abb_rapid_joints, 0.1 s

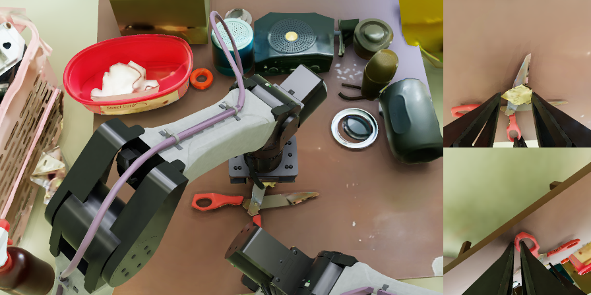R joints 56 75 25 -20 9 -98, 152 -47 16, 31 19 -93, 40 86 31, 9. L joints -41 122 88 -53 -2 -43, 308 -37 30, 5 -1 -100, 2 -100 1, 45. Camera -15 -7 833, 42 4 -91, 2 -100 -4
T_ROB_R: MoveAbsJ [56.4,75.0,25.1,-20.3,8.7,-98.3], vmax, fine, tool0;
T_ROB_R: g_MoveTo 8.5;
T_ROB_L: MoveAbsJ [-41.5,122.1,88.0,-53.2,-1.5,-42.8], vmax, fine, tool0;
T_ROB_L: g_MoveTo 45.0;

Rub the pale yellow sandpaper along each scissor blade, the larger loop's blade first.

T_ROB_R: g_MoveTo 0.0;
T_ROB_L: MoveAbsJ [-41.5,122.7,86.7,-52.3,-1.4,-42.9], vmax, fine, tool0;
T_ROB_L: g_MoveTo 42.2;
